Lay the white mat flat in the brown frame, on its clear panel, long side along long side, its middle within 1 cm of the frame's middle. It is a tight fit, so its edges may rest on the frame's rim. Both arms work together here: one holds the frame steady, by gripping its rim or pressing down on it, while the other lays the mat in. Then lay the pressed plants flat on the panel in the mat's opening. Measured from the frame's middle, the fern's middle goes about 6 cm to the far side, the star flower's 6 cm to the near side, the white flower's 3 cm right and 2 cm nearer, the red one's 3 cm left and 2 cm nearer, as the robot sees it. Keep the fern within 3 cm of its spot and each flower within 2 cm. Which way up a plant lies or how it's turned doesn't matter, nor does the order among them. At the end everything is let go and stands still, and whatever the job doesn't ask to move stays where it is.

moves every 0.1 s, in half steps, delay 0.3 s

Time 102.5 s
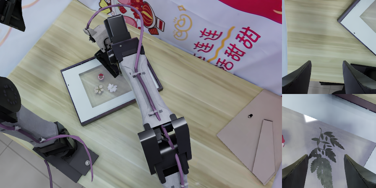C572 R478668331461585536568500573048 L421610334515593533592499460042

R504492503
R505492504
R504482503
R502470504
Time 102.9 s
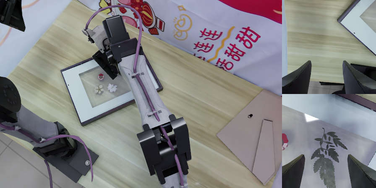C572 R477668331461585536568500573057 L421610334515593533592499460042

R503448496
R504426495
R519414488509504504500
R531402482512508505500
R527414484511508503500
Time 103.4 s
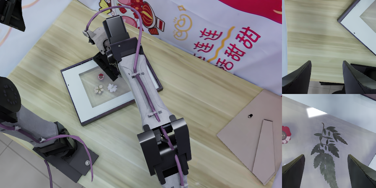C572 R479668327463588531568503573057 L421610334515593533592499460042

R544438480508512503500
R558468468504514498500
R571480454498518496500
R553476477504514498500
